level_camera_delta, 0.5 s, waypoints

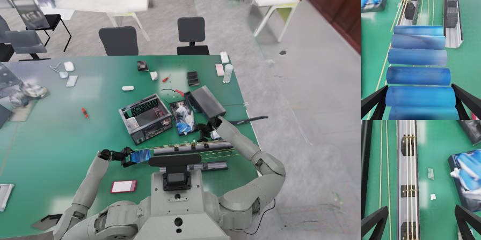R 107 1226 683, -57 82 -3, -6 -1 100, 89. L -353 1252 524, 75 63 18, 21 3 -98, 85. Camera 1382, -2 83 56, 100 2 0

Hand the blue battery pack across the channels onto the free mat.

R586529579501501490501 L322515462497486501459
